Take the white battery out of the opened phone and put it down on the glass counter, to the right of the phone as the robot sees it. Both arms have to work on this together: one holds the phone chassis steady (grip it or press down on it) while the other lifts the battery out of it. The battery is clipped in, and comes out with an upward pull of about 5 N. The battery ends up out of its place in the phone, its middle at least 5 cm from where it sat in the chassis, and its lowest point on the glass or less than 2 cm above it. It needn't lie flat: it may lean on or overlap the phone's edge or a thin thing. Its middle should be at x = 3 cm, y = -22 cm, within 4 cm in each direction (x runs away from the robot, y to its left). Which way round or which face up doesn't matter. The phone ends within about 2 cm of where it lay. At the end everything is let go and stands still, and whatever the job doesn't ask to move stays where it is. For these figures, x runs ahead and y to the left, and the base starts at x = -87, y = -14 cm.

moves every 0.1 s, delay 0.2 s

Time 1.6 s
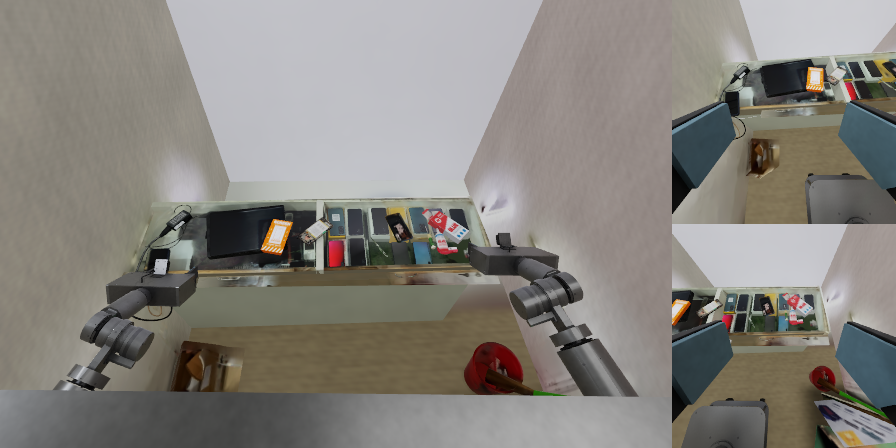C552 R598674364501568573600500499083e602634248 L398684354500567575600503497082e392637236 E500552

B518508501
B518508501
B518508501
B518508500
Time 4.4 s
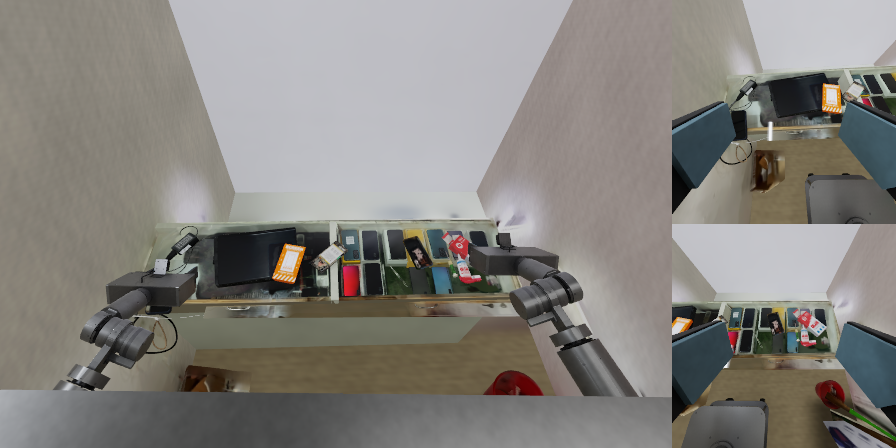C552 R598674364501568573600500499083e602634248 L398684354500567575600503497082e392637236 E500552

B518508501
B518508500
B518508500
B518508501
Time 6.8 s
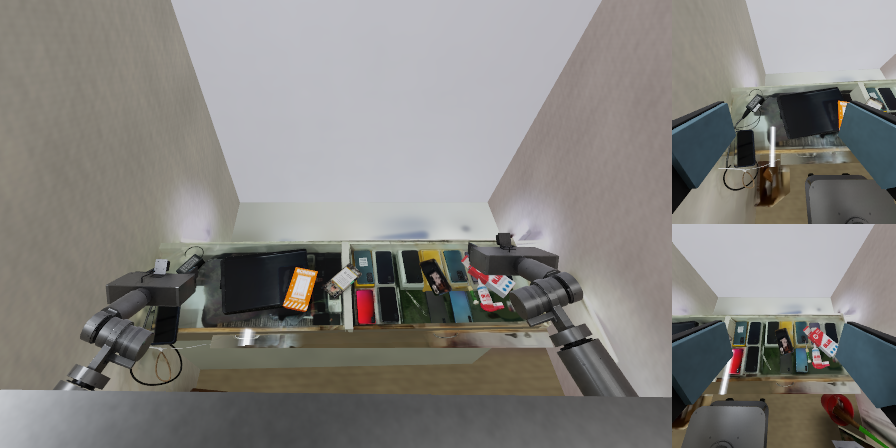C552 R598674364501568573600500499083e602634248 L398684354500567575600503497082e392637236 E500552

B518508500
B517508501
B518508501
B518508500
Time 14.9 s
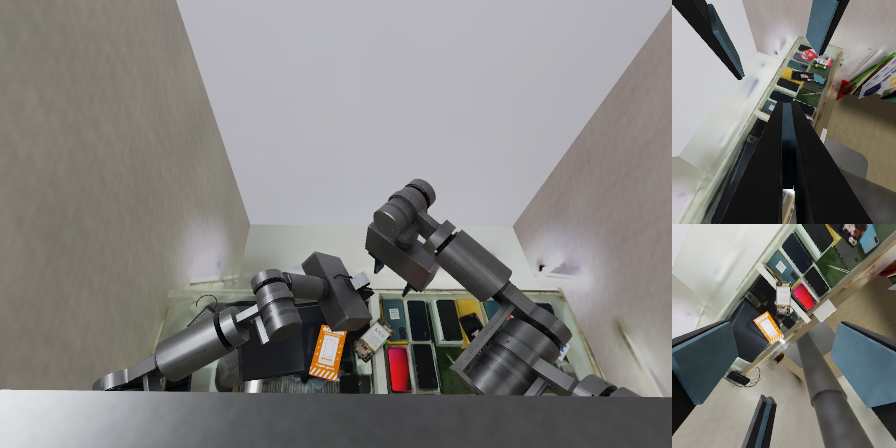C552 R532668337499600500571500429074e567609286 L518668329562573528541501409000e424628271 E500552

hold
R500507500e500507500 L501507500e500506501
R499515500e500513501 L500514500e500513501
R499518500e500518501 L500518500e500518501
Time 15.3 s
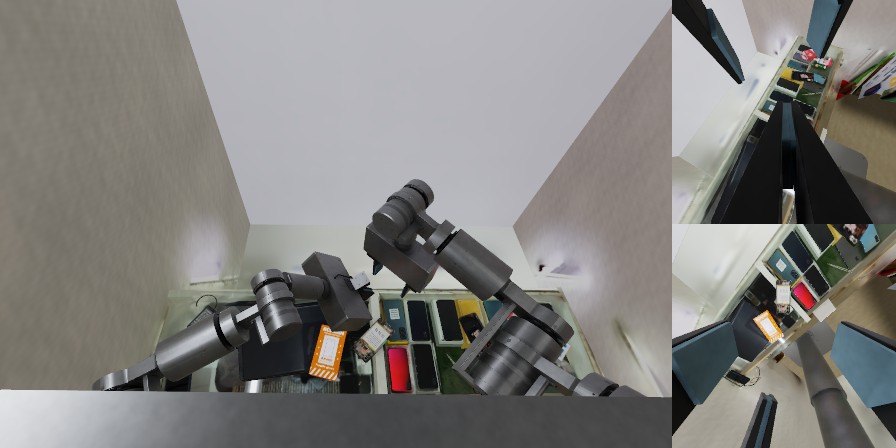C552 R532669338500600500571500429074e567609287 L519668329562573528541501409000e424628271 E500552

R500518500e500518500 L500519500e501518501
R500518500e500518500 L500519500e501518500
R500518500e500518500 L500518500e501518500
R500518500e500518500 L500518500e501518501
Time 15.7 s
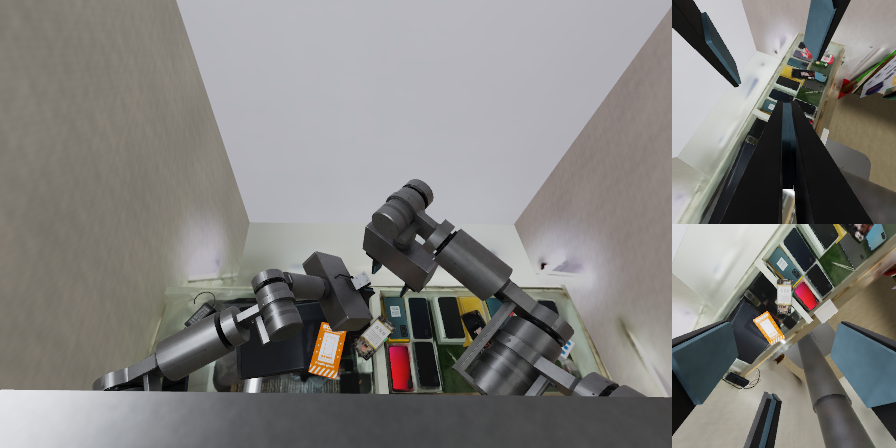C552 R532668338499600501571501429074e567608287 L519668329562573528541501409000e424627271 E500552

R500518500e500518500 L500518500e500518501
R500518500e500518501 L500518500e500518501
R500518500e500518500 L500518500e501518500
R500518500e500518500 L500518500e501518500
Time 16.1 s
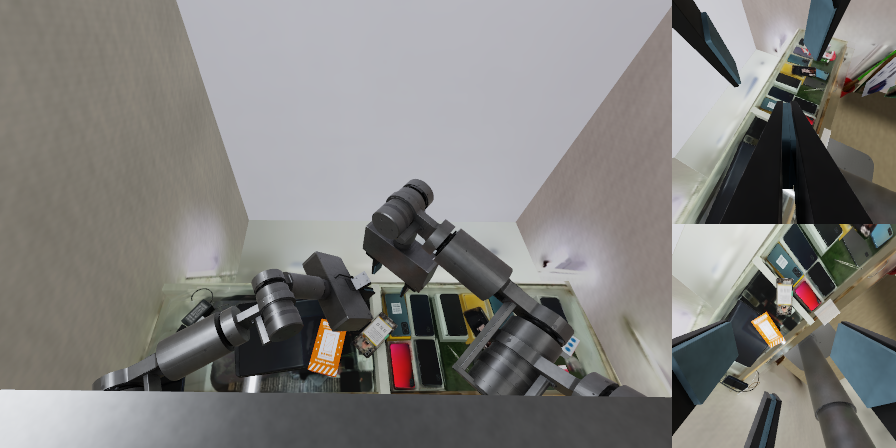C552 R532668338499600500571501429074e567608287 L519668329562573528541501409000e424627271 E500552

R500518500e500518500 L500518500e500518500
R500518500e501518501 L500518500e500518500
R500518499e500518501 L500518500e500518500
R500518500e500518500 L499519500e500518500
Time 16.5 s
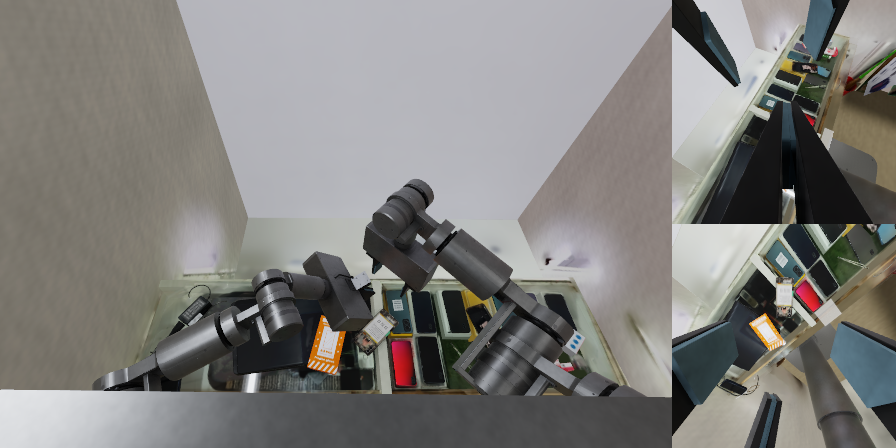C552 R532668338499600500571501429074e567608287 L519668329562573528541501409000e424627271 E500552

R500518500e500517501 L499519500e500518500
R500518500e500518501 L500518500e501518501
R500518500e500518500 L500518500e501518501
R500518500e500518500 L500518500e501518501
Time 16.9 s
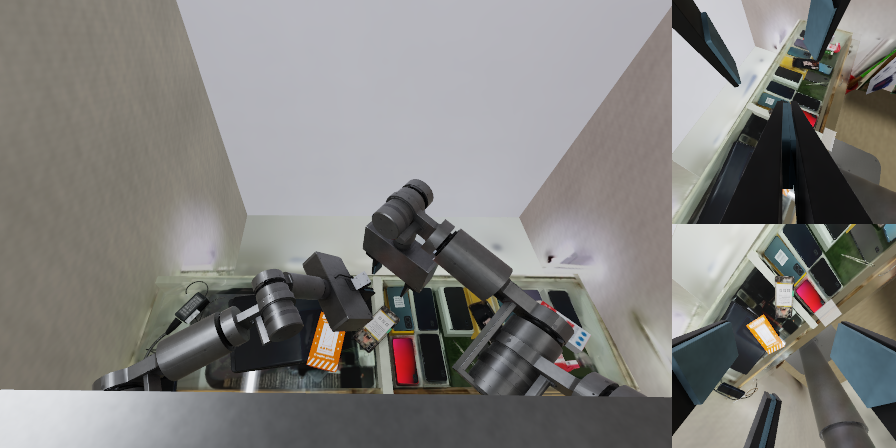C552 R532668338500600500571501429074e567608287 L519668329562573528541501409000e424627271 E500552

R500518500e500518500 L500518500e501518501
R500518500e500518500 L500518500e501518501
R500518500e500518500 L500518500e501518500
R500518500e500518500 L500518500e501518500
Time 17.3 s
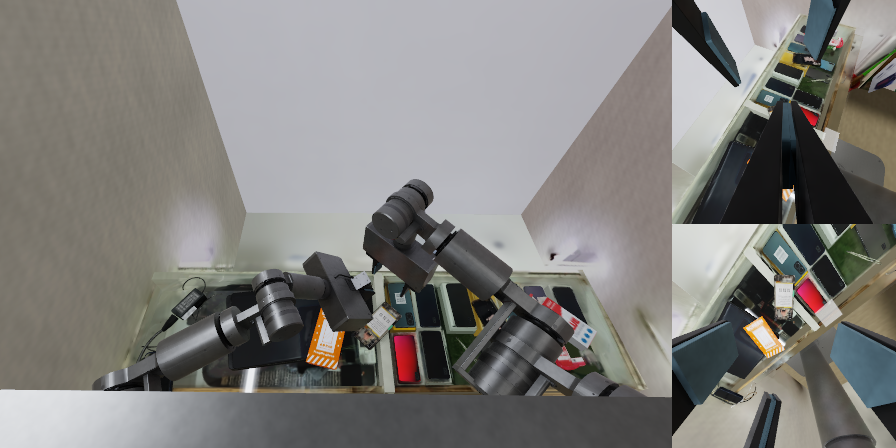C552 R532668338499600500571501429074e567608287 L519668329562573528541501409000e424627271 E500552

R500518500e500518501 L500519500e500518501
R500518500e500518500 L500518500e500518501
R500518500e500517500 L500518500e500518500
R500518500e500517501 L500518500e501518500
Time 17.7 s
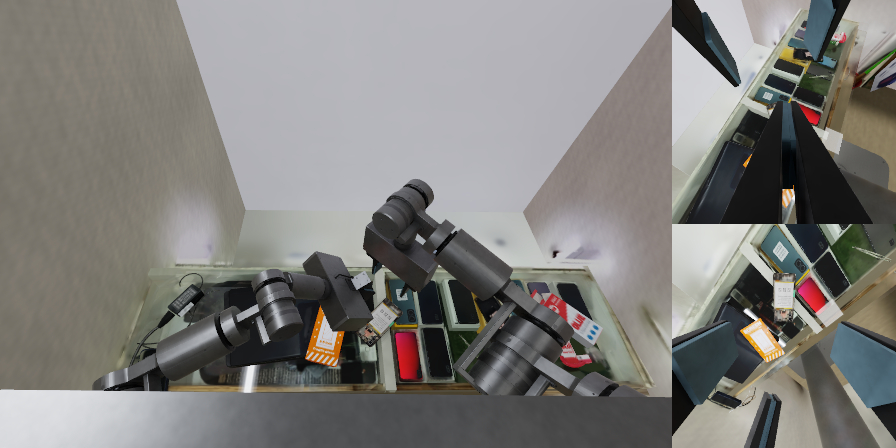C552 R532668338499600500571501429074e567608287 L519668329562573528541501409000e424627271 E500552

R500518500e500518501 L500518500e501518500
R500518500e500518500 L500518500e500518501
R500518500e500518500 L500518500e500518501
R500518500e500518501 L500518500e500518500
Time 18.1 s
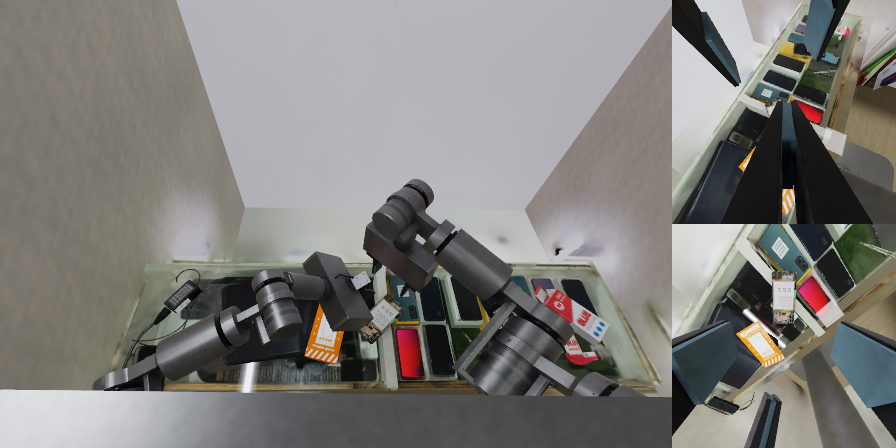C552 R532668338500600501571501429074e567608287 L519668329562573528541501409000e424627271 E500552

R500518500e500518500 L500518500e501518500
R500518500e500518500 L500518500e501518500
R500518500e500518500 L499519500e500518500
R500518500e500518500 L499519501e500518501
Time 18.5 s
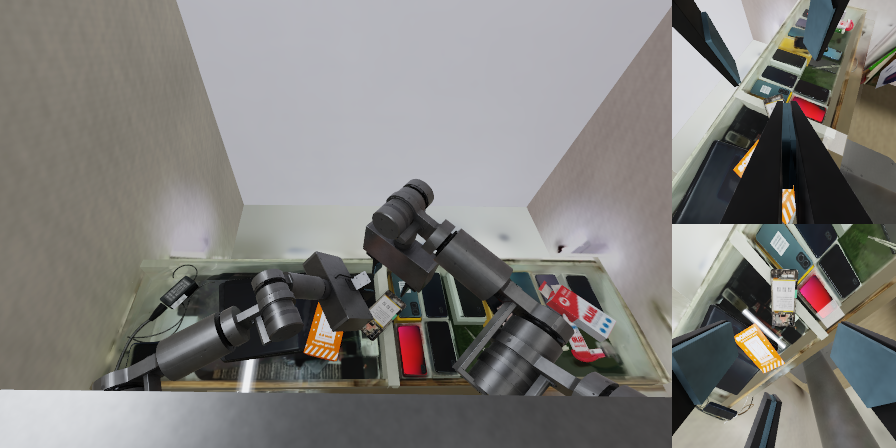C552 R532668338499600501571501429074e567608287 L519668329562573528541501409000e424627271 E500552

R500518500e501518501 L500518500e501518501
R500518500e501518501 L500518500e501518501
R500518500e500518500 L500518500e501518500
R500518500e500518500 L500518500e501517500
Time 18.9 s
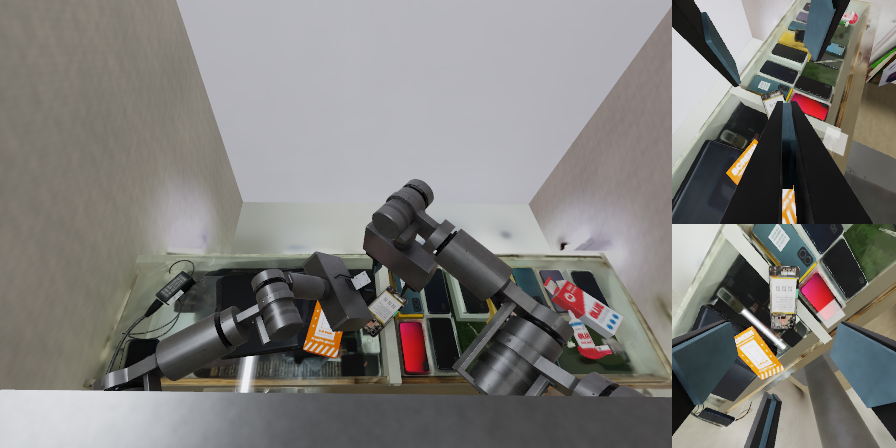C552 R532668338499600500571501429074e567608287 L519668329562573528541501409000e424627271 E500552

R500518500e500518500 L500518500e500517501
R500518500e500518500 L500518500e500518501
R500518500e500518500 L500518500e501518500
R500518500e500518500 L500518500e501518500
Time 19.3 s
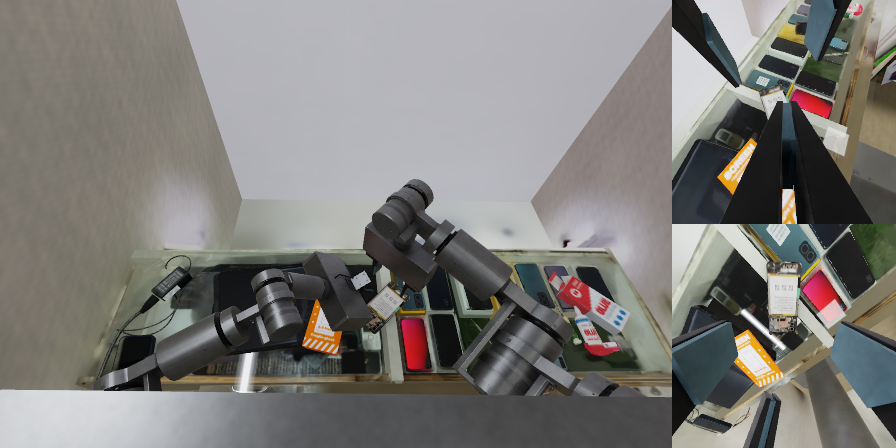C552 R532668338499600500571501429074e567608287 L519668329562573528541501409000e424627271 E500552

R500518500e500518500 L500518500e500518501
R500518500e500518500 L500519500e500518501
R500518500e500518500 L500518500e501518500
R500518500e500518501 L500518500e501518500
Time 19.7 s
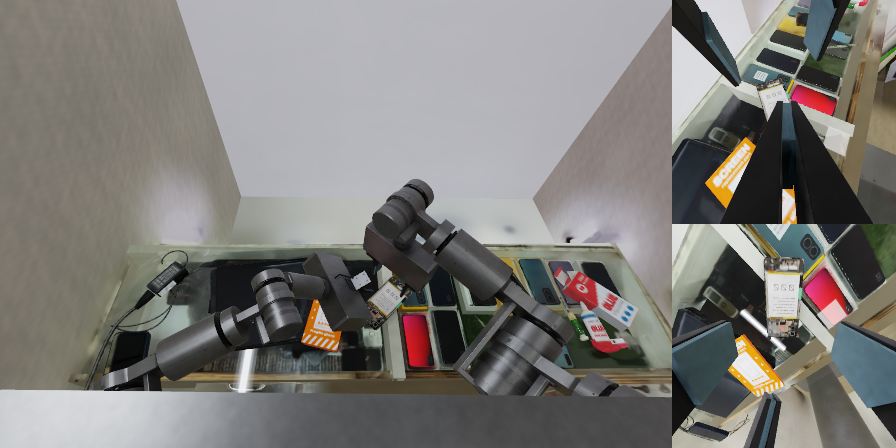C552 R532668338499600500571501429074e567608287 L519668329562573528541501409000e424627271 E500552

R500518500e501518501 L500518500e500518500
R500518500e500518500 L500518500e500518501
R500518500e500518500 L500519500e500518500
R500518499e500518500 L500519500e500518500
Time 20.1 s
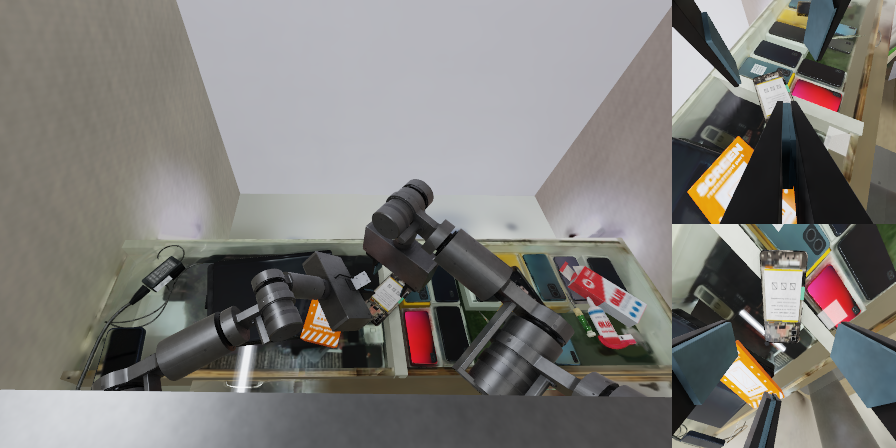C552 R532668338499600500571501429074e567608287 L519668329562573528541501409000e424627271 E500552

R501518500e500518500 L500518500e500518500
R500518500e500518500 L500518500e500518500
R500518500e500518501 L500518500e500518500
R500518500e500518501 L499518500e500518500
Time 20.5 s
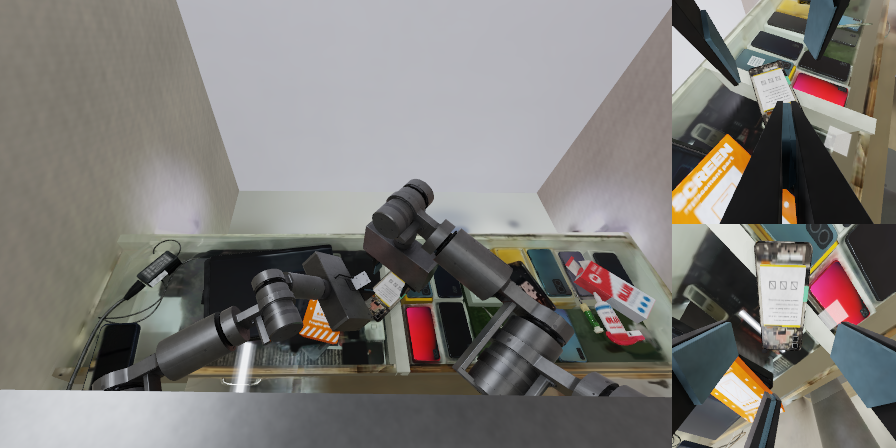C552 R532668338499600501571501429074e567608287 L519668329562573528541501409000e424627271 E500552

R500512500e500512501 L499512500e500512500
R500506500e500506500 L500506500e501506501
R500503500e500503501 L500503500e501503501
R500503500e500504501 L500503500e501504501
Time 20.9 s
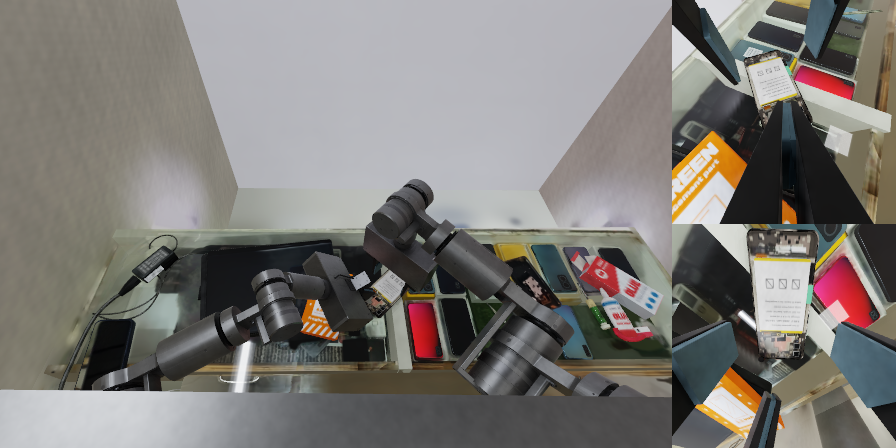C552 R532668338500600501571501429074e567608287 L519668329562573528541501409000e424628271 E500552

R500503500e500505501 L500503500e501505501
R500503500e500506501 L500503500e501506501
R500504500e500505501 L500504500e501505501
R500503500e500503501 L500503500e500503501
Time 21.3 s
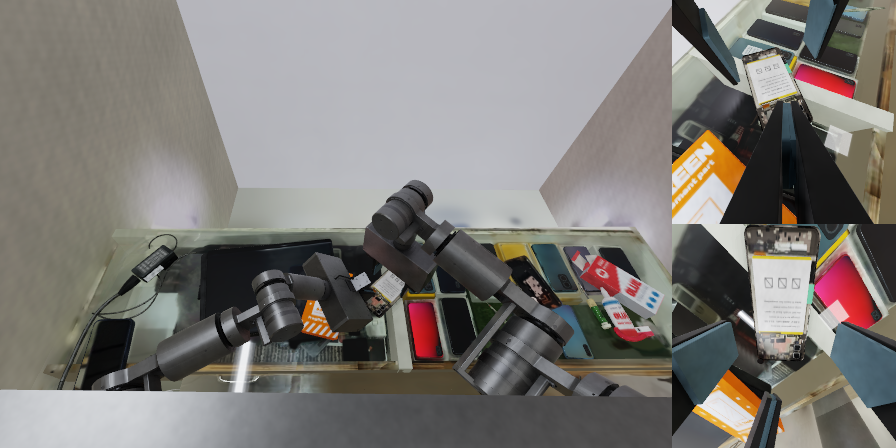C552 R532669338500600500571500429074e567608287 L519669329562574528541501409000e424627271 E500552

R500502500e500504501 L500503500e501504501
R500502500e500505501 L500503500e501505501
R500503500e500506501 L500503500e501506502
R500505500e500505500 L500503501e500504501
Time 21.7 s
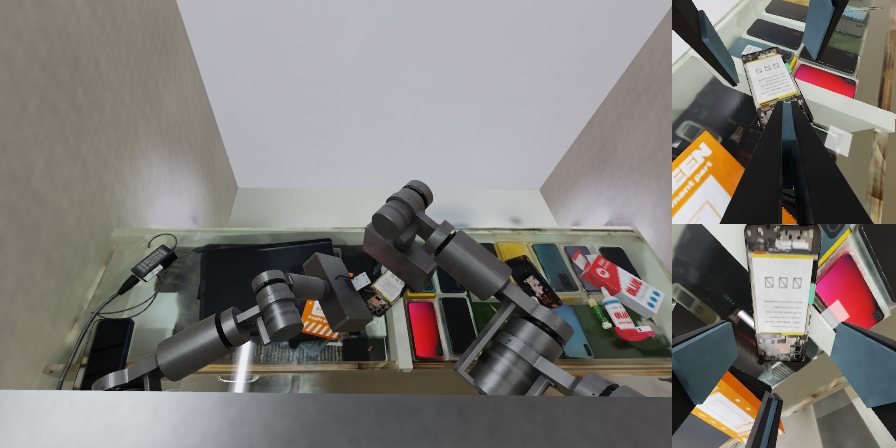C552 R532669338500600500571500429074e567608287 L519669329562573528541501409000e424627271 E500552

R500503500e500503500 L500503500e501503501
R500502500e500504501 L500503500e501504501
R500503500e500505501 L500503500e501505501
Re500505501 Le501505501
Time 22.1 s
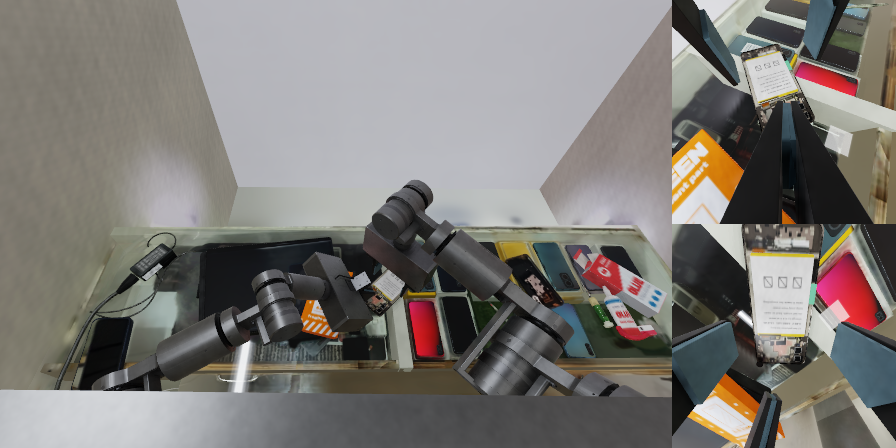C552 R532669338500600501571501429074e567609287 L519668329562573528541501409000e424628271 E500552

Re500502501 Le500502501
Re500500500 Le500500501
Re500500500 Le501500500
Re500500500 Le501500500
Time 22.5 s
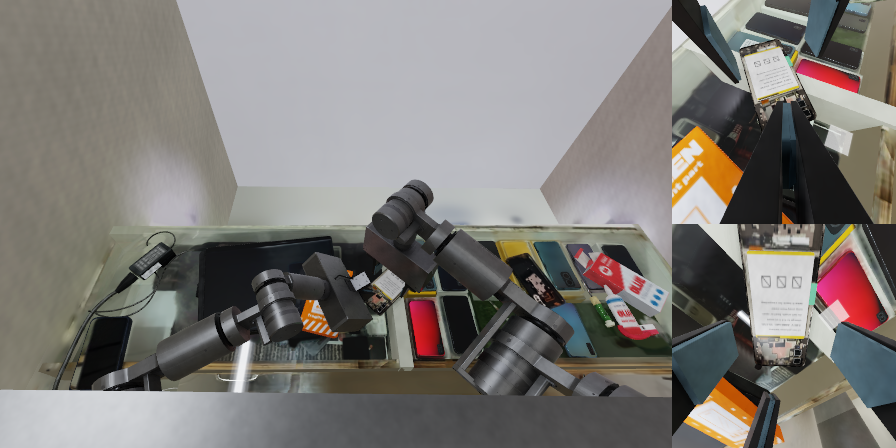C552 R532669338500600500571500429074e567608287 L519668329562574528541501409000e425627272 E500552

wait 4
R501505502500501500500 L505502504
R501510504 L510505508500501500500
R501516505499501500500 L515509512
R501521505499502500500e506496506 L518513514500501501500
R501516502e509498506 L511512509
R503509501 L505508504
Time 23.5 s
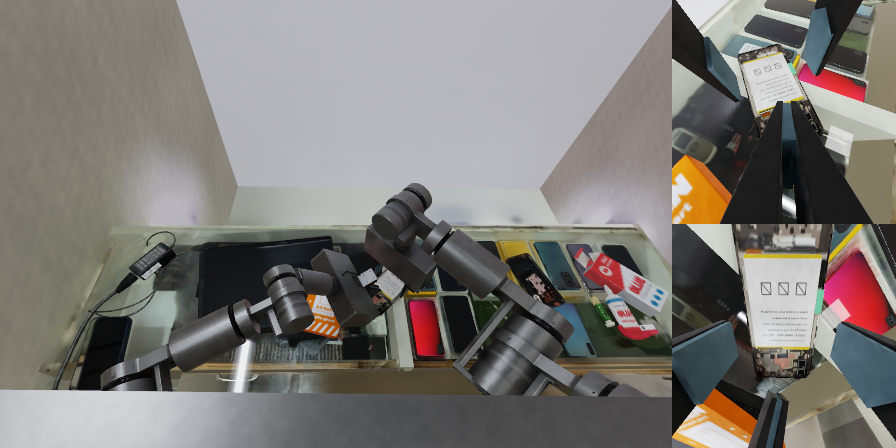C552 R532675339499600499569500428074e568607288 L525672333562574527539501408000e428624274 E500552

R502504501 L502505501
L500502501e497499504
Le496499504
hold
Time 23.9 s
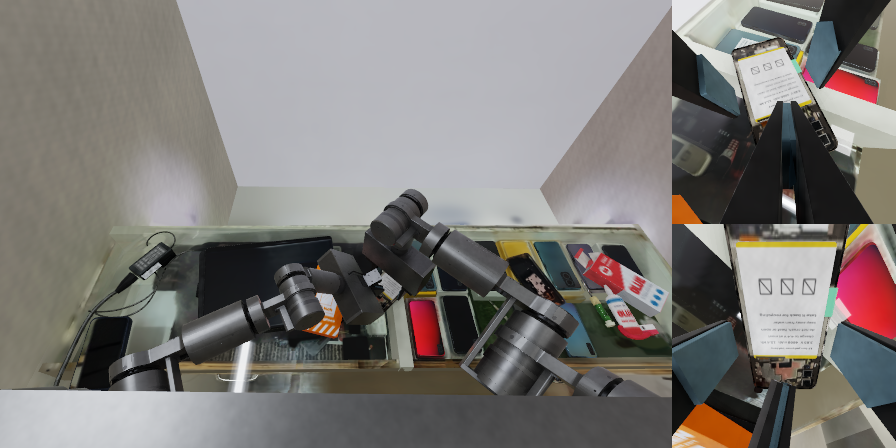C552 R532677340499600500569500427074e569607289 L526674334562574527539501408000e430622276 E500552

hold
hold
R500503500 L500503500
R500505500501499501500 L500505500
R500505500 L499505499
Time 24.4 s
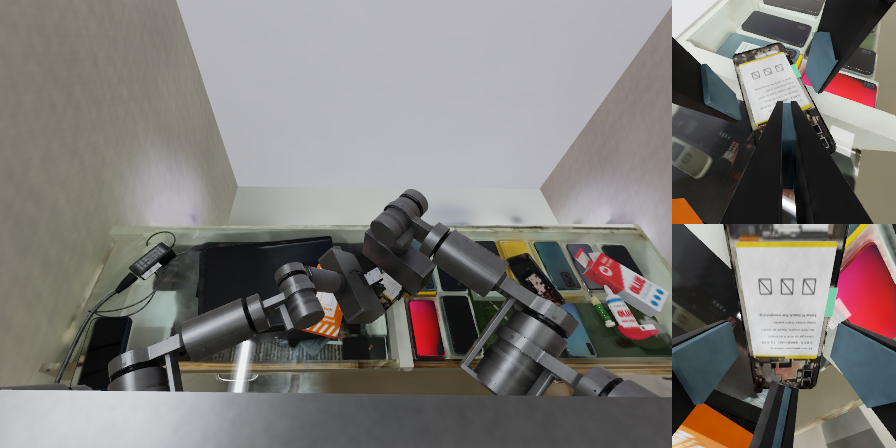C552 R532677340499600500569500427074e569607288 L527673335562573527539501408000e430622277 E500552

R500505499 L499505500500501499500
R501504500e507497506 L499505500
R501503500e508495507 L498506500
R504503502 L499505500
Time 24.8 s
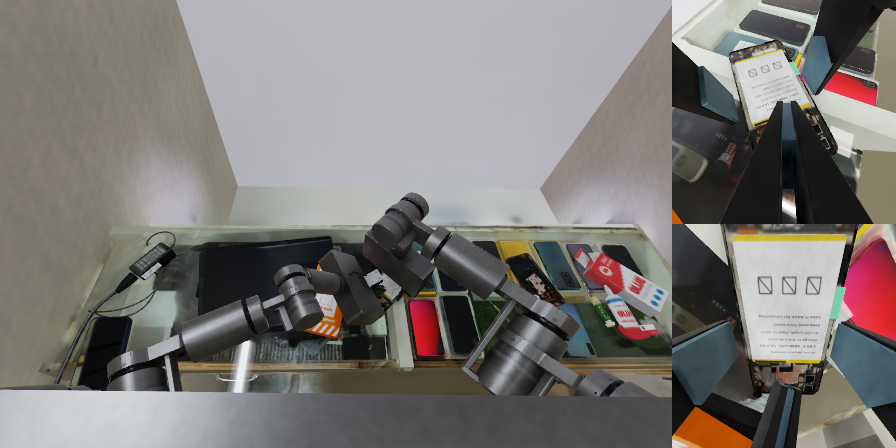C552 R532679339498600499569501428074e570607288 L526675334563573527538501408000e430622276 E500552

R500502501 L500504500
L499503500
L498503499
Re506496506 L498503499
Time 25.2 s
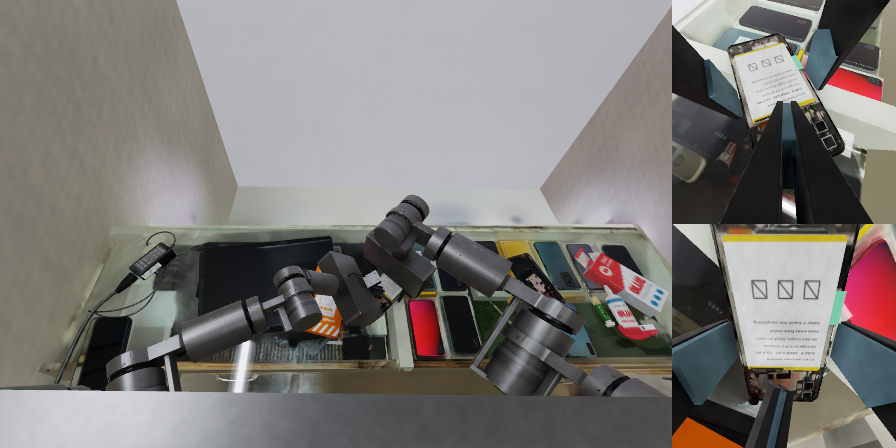C552 R533680340499600500569501428074e572606290 L526677335563573527538501408000e429623276 E500552

Re507495507 L499503499
R503500502 L500502500
hold
hold
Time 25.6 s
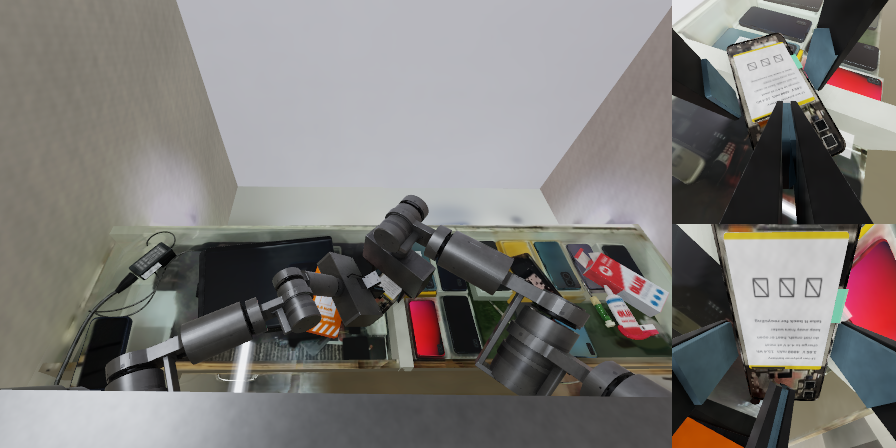C552 R533680340499600501569501428074e573606291 L526677334564572527538501408000e429623276 E500552

hold
hold
hold
hold
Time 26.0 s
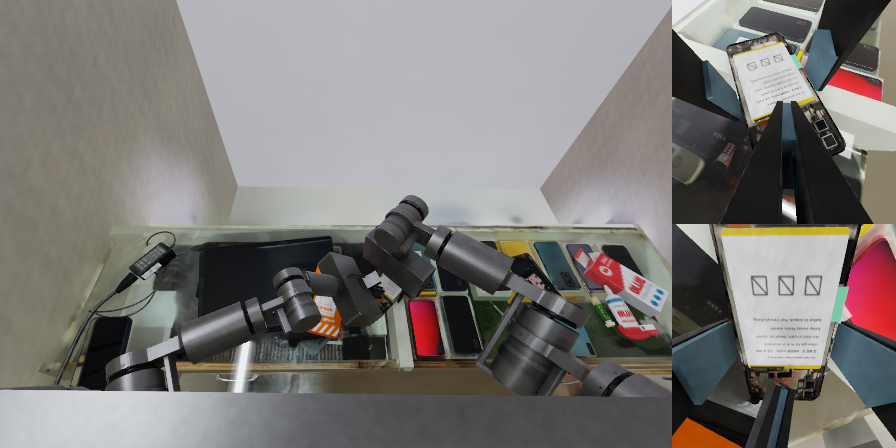C552 R533680340499600500569501428074e573606291 L526677334564572527538501408000e429623276 E500552

hold
R500501499500500500460 L499501500
R500501500500500500460 L499502499
R500501500500500500460 L499502499
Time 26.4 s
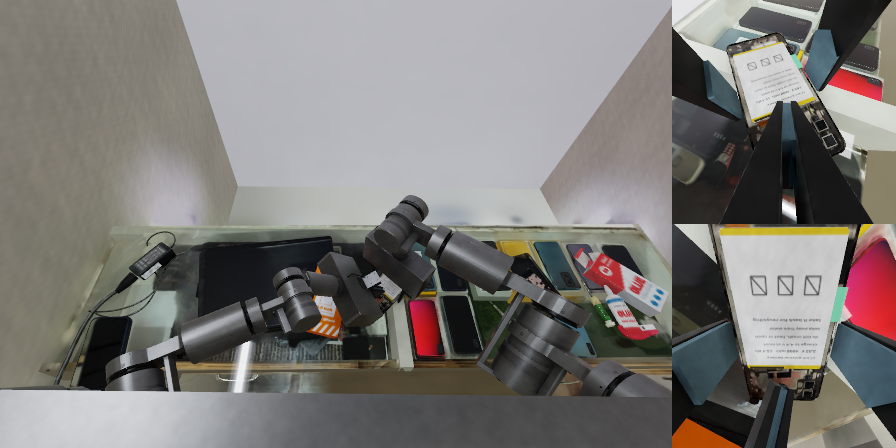C552 R533680340499600500569501428060e573605291 L526677335564572527538501408000e429623276 E500552

R500500500500500500460 L499502500
R500500500500500500460e503497504 L499502500
Re503497504
hold
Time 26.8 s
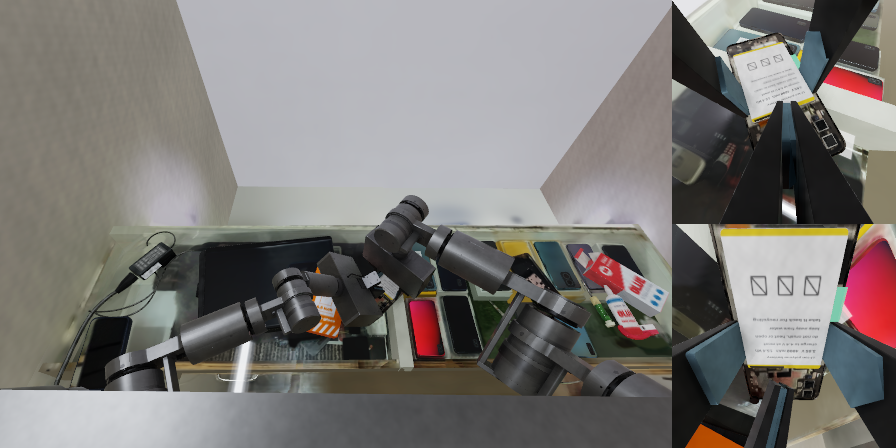C552 R532680340499600500569501428060e574605291 L526677335564572527538501408000e429623276 E500552

hold
R500500499
R500499499
R500497500
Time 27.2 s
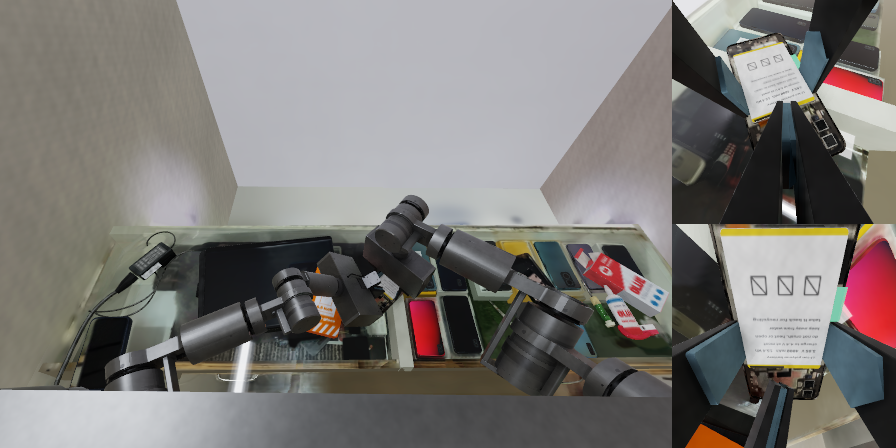C552 R532680340499600500569501428060e574605292 L526677335564572527538501408000e429623276 E500552

R500496500
R500494501
R501493501e506493507
R502493502e508493508
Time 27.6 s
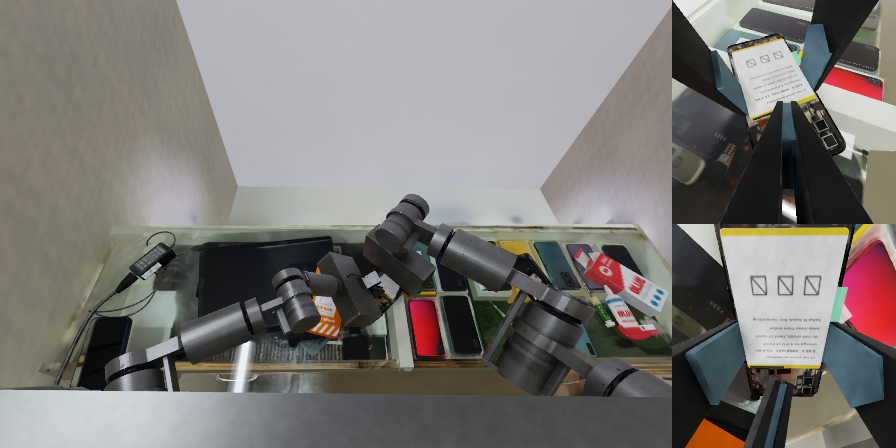C552 R532678340499600500569501428060e575604293 L526677335564572527538501408000e429623276 E500552

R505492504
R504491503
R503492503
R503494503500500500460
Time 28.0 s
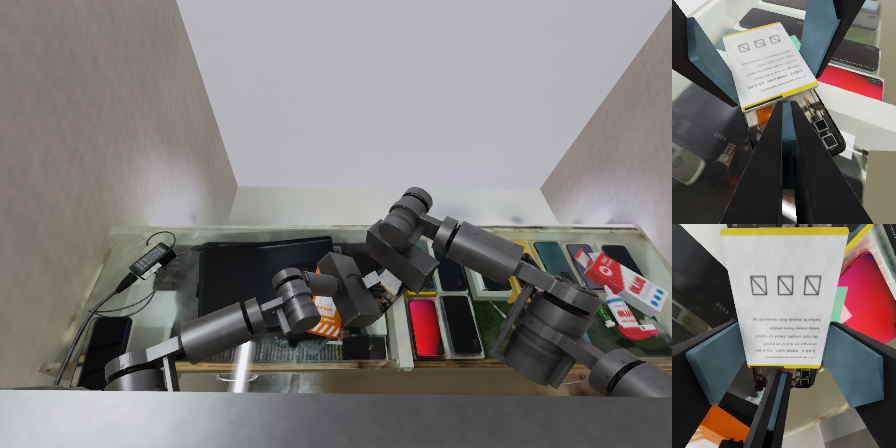C552 R534675341499600501570501428048e577602295 L526677335564572527538501408000e429623276 E500552

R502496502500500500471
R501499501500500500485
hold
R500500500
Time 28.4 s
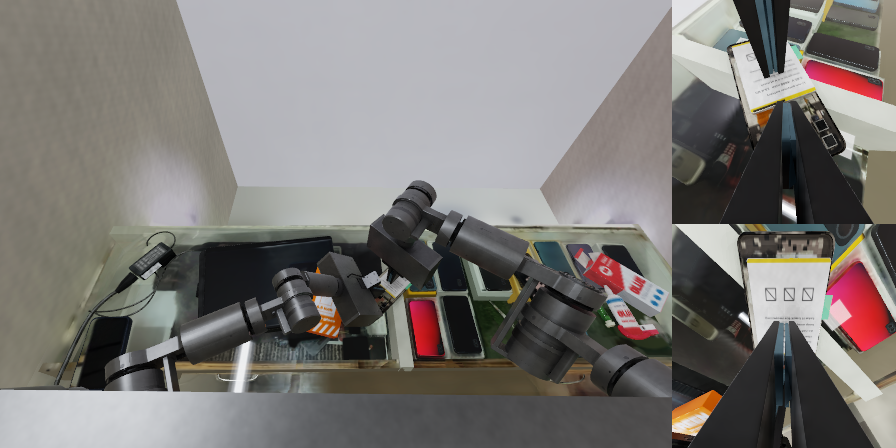C552 R534673342499600501569501428000e578601295 L526677335564572527538501408000e429623276 E500552

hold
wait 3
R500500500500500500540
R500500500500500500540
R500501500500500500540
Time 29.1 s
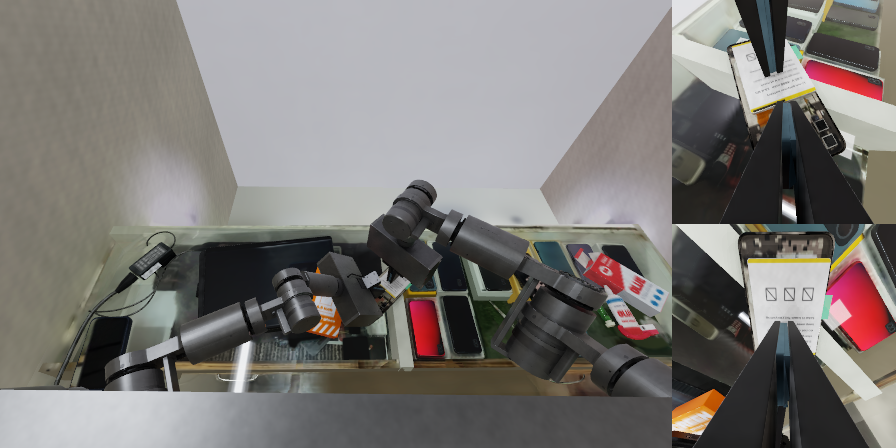C552 R534672342499600500569501428012e578601296 L526677335564572527538501408000e429623276 E500552

R500501500500500500540
R500500500500500500526
R500500500500500500510
hold
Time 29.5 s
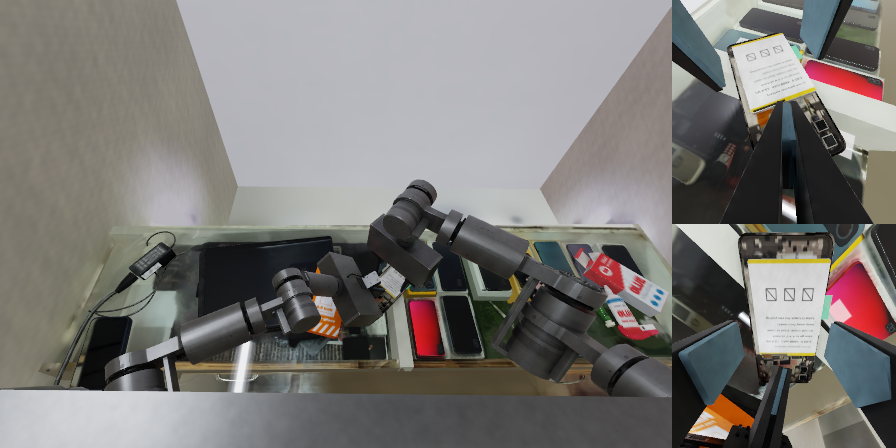C552 R534672342499600500569501428072e578601296 L526677335564572527538501408000e429623276 E500552

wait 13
R500503499
R500505499
R500506499
R499506498
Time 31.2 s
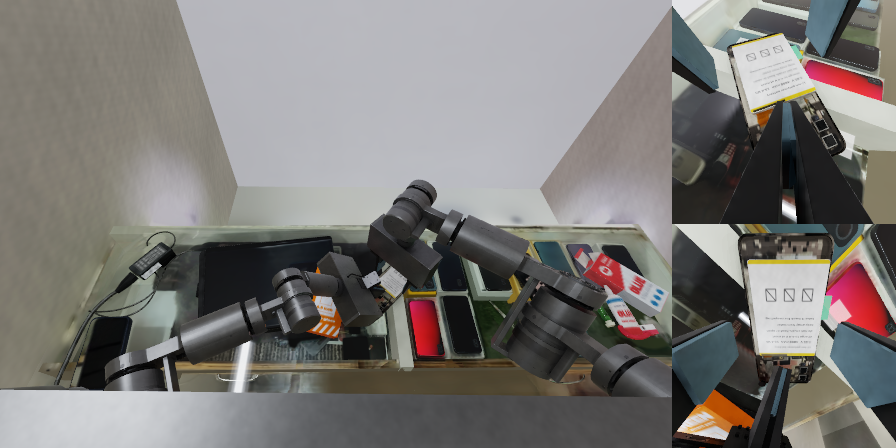C552 R534673342499600501569501428074e578601295 L526677335564572527538501408000e429623276 E500552

R499506498
R500506498
R500506498
R500506499499499499500e500497502
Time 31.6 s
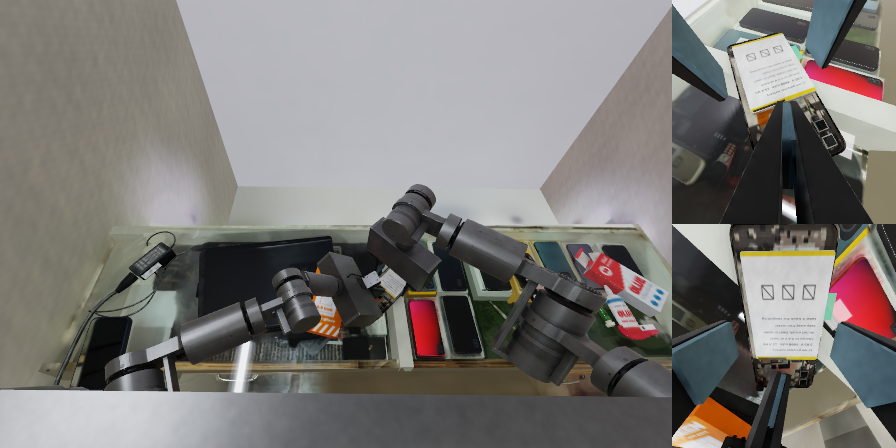C552 R534675341499600500569501428074e578602295 L526677335564572527538501408000e429623276 E500552

R500505499e500496503
R501503501
R500504500
R500503500
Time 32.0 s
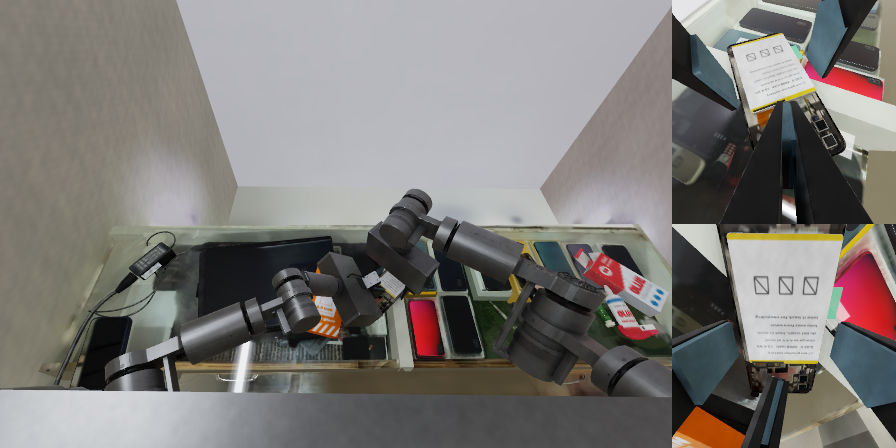C552 R534677341500600500570500429074e578601295 L526677335564572527538501408000e429623276 E500552

R500503500
R500502500
hold
hold
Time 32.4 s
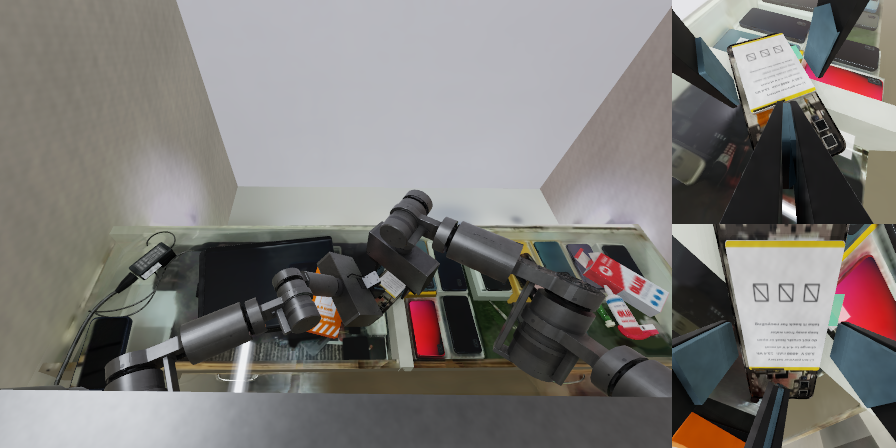C552 R535678341500600500570500428074e578601295 L526677335564572527538501408000e429623276 E500552

hold
hold
R500502500
R500503500
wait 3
